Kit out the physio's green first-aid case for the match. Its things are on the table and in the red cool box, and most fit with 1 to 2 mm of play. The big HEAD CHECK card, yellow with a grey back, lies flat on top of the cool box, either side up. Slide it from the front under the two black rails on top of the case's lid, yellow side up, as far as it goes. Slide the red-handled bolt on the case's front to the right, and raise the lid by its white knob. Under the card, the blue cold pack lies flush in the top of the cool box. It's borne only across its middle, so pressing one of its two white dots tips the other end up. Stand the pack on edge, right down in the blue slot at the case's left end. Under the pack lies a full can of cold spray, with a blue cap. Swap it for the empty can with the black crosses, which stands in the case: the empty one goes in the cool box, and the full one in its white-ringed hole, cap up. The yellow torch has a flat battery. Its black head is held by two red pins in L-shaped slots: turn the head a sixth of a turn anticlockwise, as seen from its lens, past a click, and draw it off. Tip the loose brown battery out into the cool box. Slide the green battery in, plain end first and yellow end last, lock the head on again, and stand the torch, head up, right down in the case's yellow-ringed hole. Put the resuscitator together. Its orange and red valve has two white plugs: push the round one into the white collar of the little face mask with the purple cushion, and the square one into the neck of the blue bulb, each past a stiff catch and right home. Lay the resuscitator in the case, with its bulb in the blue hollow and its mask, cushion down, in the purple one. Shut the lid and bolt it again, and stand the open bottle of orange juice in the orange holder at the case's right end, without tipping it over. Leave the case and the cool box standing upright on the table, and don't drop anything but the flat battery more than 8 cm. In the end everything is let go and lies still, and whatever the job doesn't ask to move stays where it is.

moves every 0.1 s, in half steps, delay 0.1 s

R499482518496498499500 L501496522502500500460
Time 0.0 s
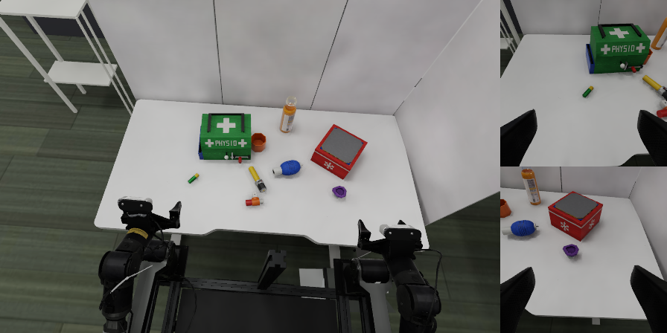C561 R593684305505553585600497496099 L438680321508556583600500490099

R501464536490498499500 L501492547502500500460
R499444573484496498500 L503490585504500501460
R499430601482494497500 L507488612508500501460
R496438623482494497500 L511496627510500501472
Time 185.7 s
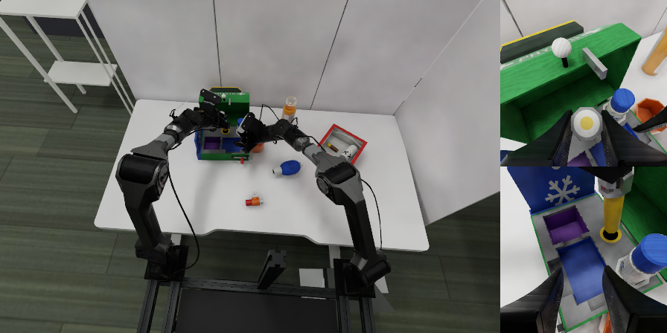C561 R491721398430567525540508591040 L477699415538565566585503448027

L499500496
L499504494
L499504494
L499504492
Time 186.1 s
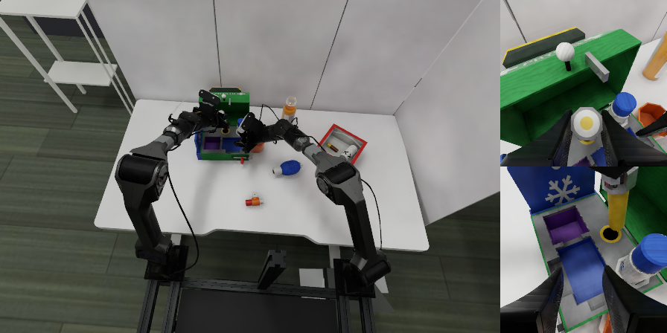C561 R491721398430567525540508591040 L476698415539562568585504448027

L499504494
L501502496
hold
hold
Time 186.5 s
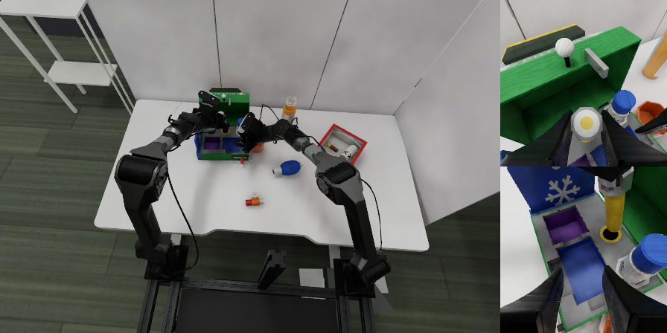C561 R491721398430567525540508591040 L476698415539562568586503448027

L502506498
L505512497
L507514497
L506516499
L504516501
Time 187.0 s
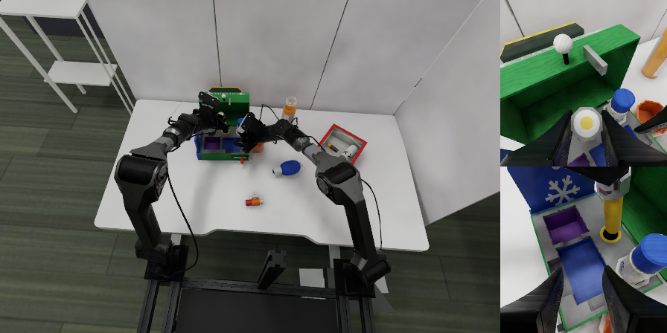C561 R491721398430567525540508591040 L476699414539562568586503449027

L506518499
L507520497
L507520495
L505518493
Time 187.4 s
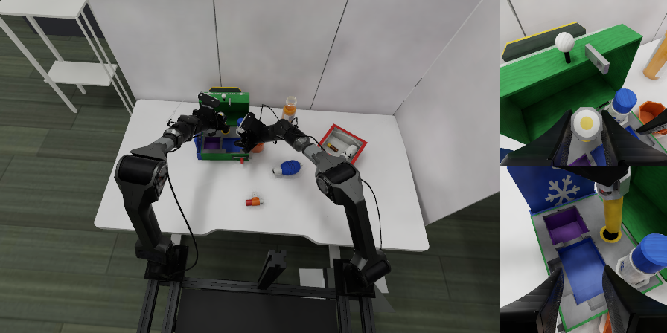C561 R491721398430567525540508591040 L476700414538561569586503449027

L505518493
L505516495
L505512497
L504512499
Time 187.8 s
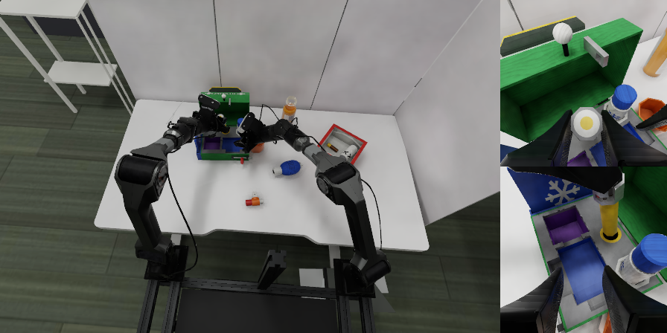C561 R491721398430567525540508591040 L476701413538561569586503449027

L504512499
L506514499496502501490
L508516501494502501490
L508516501494502501490
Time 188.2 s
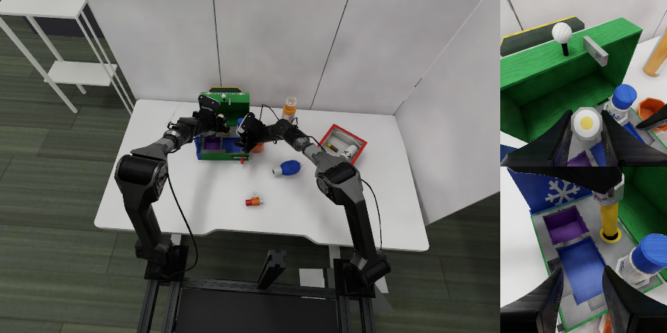C561 R491721398430567525540508591040 L476701413538562569586503449027

L508512503
L508506503
L508504503
L508504503
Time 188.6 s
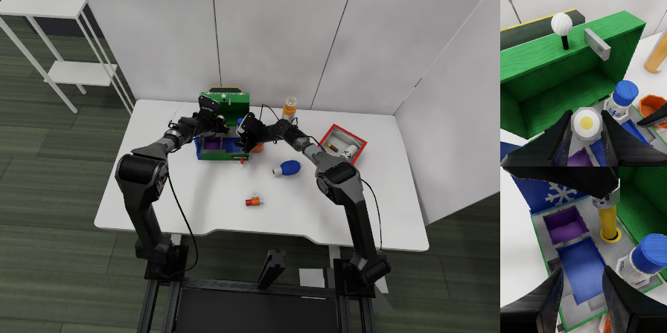C561 R491721398430567525540508591040 L476702413538563568586503449027

L508504503
L506504501
L504502499
hold
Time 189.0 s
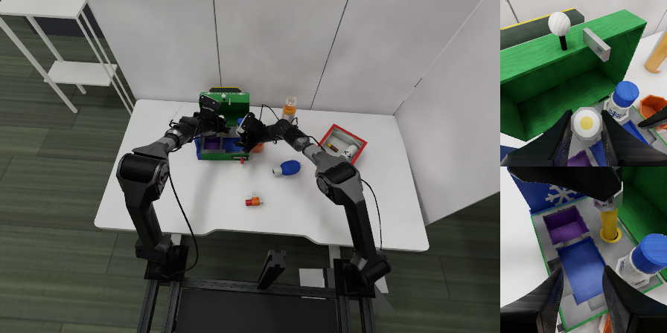C561 R491721398430567525540508591040 L476703414538563567586503449027

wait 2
L504502503496500501490
L503504507491500503490
L504508511487500504490
L504512513485500506490
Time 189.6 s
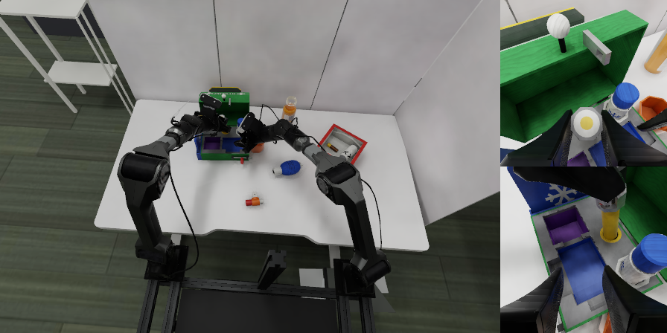C561 R491721398430567525540508591040 L477703415537565566586503449027

L504516515483500506490
L504518515483500506490
L502520510485498504490
L503522509490498502490
